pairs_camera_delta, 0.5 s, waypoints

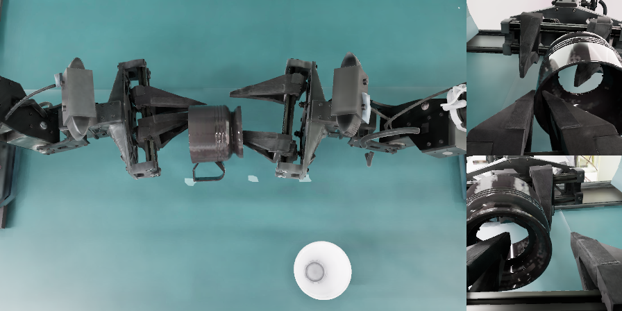R 4 -55 659, -99 -11 4, 12 -96 25, 46. L -45 -60 663, 99 -15 0, 14 95 -27, 3. Camera 802, -1 -26 -97

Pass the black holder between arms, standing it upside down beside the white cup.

R: position x=-11 y=+0 z=+2 rotation rx=-0.2 ry=+0.2 rz=-0.2 grip=-1 | L: position x=+0 y=+0 z=+0 rotation rx=+0.0 ry=+0.0 rz=+0.1 grip=-3
